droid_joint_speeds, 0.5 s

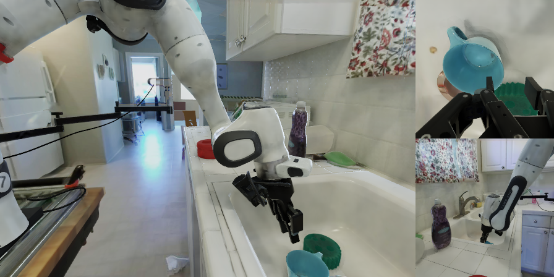R joints 25 54 -20 -107 25 171 -10, 660 5 117, 24 -16 -96, 2 99 -16, 42. Camera 364 -405 498, 18 95 -25, 98 -19 -1

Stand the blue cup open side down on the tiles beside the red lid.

[-0.01, 0.00, 0.00, 0.00, -0.01, 0.00, 0.01, 0.52]
